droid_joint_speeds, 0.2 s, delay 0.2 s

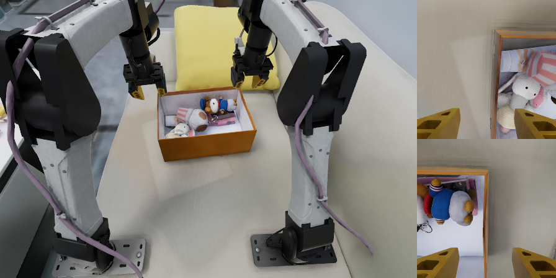R joints 9 130 134 -91 0 3, 437 -154 161, 6 2 -100, 13 -99 -1, 43. L joints -13 121 118 -84 1 -21, 404 138 155, 4 -1 -100, 14 -99 2, 44. Camera -51 -7 556, 58 -4 -81, -4 -100 2

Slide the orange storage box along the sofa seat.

[-0.01, -0.01, -0.02, 0.01, 0.00, -0.01, 0.56, -0.01, -0.02, -0.04, 0.05, 0.00, -0.01, 0.54]
